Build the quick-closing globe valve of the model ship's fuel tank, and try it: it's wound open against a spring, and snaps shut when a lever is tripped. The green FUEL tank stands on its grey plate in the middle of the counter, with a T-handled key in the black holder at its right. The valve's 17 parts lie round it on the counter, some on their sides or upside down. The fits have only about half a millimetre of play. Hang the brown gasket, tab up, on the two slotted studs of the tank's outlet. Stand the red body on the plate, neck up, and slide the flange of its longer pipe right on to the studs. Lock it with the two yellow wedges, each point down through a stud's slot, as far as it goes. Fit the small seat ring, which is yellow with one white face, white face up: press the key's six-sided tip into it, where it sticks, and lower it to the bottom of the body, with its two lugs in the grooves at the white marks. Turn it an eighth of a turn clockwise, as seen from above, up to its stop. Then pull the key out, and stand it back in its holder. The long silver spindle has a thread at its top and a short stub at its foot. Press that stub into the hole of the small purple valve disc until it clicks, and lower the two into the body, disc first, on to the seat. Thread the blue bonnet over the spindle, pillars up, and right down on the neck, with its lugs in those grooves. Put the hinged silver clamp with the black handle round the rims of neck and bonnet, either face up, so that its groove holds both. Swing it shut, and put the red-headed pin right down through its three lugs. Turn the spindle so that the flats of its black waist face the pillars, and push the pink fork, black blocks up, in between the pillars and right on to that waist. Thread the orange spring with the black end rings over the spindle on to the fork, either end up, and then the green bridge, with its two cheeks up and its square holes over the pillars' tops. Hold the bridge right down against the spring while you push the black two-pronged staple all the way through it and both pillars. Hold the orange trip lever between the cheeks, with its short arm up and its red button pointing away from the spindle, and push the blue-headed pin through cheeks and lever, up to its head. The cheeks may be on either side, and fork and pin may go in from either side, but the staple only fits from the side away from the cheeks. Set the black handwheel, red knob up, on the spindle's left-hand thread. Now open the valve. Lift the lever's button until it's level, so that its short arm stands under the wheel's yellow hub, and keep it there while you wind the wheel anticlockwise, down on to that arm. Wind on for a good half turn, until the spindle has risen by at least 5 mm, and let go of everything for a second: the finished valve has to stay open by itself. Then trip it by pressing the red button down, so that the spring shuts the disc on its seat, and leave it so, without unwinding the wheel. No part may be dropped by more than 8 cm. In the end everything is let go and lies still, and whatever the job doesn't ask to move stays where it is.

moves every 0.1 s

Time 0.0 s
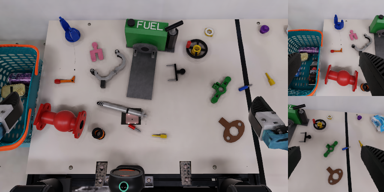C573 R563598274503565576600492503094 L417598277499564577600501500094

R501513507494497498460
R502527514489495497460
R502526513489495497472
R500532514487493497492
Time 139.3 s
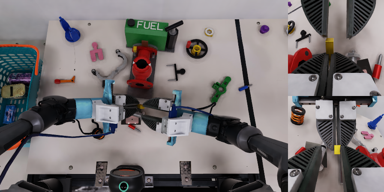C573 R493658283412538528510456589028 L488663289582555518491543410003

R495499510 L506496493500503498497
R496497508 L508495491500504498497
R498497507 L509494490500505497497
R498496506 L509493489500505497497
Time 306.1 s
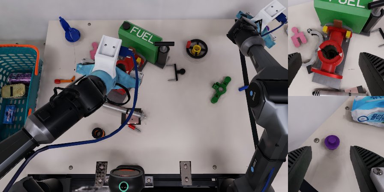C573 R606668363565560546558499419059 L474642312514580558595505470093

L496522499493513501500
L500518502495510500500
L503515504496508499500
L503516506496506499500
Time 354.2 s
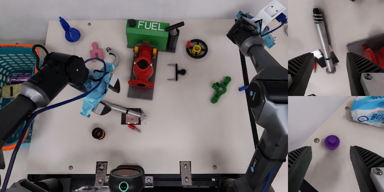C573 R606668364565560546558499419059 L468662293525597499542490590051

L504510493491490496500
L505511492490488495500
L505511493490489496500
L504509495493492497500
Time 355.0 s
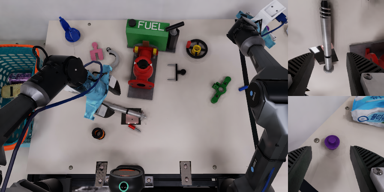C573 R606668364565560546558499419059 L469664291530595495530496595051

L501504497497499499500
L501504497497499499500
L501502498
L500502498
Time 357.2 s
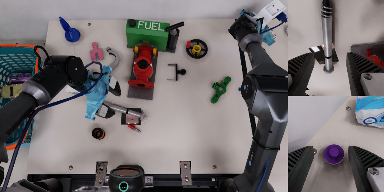C573 R613675370568560542553499415054 L470665291531595493529497596051

R504506500
R503505500
R503505500
R503505500
R503504500
R502503500
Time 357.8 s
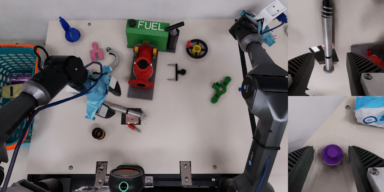C573 R614676369568560542553498415054 L470665291531595493529498596051

hold
hold
hold
R499500501500500500460
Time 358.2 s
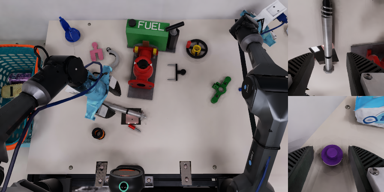C573 R614676370568560542553499415047 L470665291531595493529498596051

R500500500500501500460
R500500500500501500461
R500501499500500500470
R500500499500500500470
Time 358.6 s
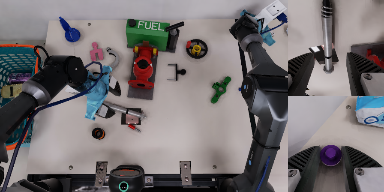C573 R614676370568560542553499415032 L470665291531595493529498596051

R500500499500501500470
hold
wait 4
L502507498500501500493
L504515496500502500493
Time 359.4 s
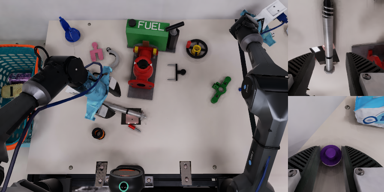C573 R614676370568560541553499415032 L470666290530595492529498596047

L505521495500502500495
L507522496
L507515497
L506511498501502500500
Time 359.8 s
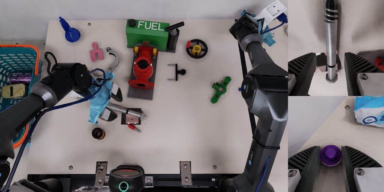C573 R615676370568560541552499415032 L470672288530595491530499595045

L506509499
L506510499
L505510499
L505508499
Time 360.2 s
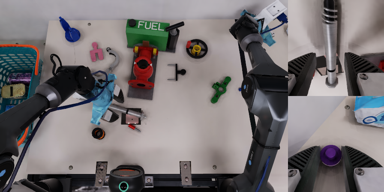C573 R615676370568560541552499415032 L471675288530595491531499595045

L505508499
L505508499
L505508500
L504505500
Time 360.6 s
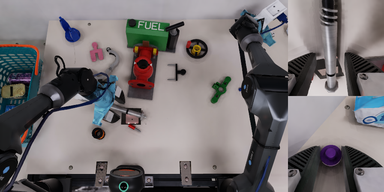C573 R615676370568560541552499415032 L472678288530595491531499595045

L503502500
L503501499
L503500499
L503500499
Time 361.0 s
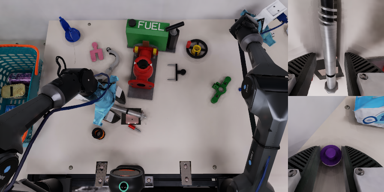C573 R615676370568560541552499415032 L472678288530595492531499595045

hold
hold
hold
L500500500500500499460
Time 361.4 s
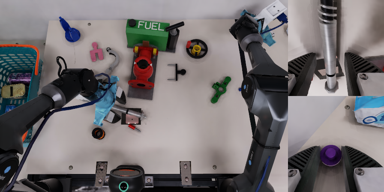C573 R615676370568560541552499415032 L473678288530595492531498595038

L500500500500500500460
L500500501500500500469
L499500501500500500483
L499500501500500500483
L499500501500500500483
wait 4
R500491500 L500493500
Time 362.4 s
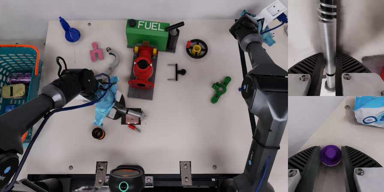C573 R614676370568560541552499415032 L473678288530595492532498595018

R500481500 L500485500
R490471496501500504490 L506482501499497497490
R482462492502501507490 L511479503498494494490
R485466493503501506490 L510482502498494494490
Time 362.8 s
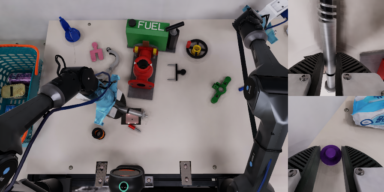C573 R612669369566563541551503414032 L475676288533594491530499595018

R477473490502500508490 L512486503498493492490
R470482484501500511490 L514489504498491491490
R464484480501501514490 L516490505498490490490
R473487485501501510490 L512492504499493493490
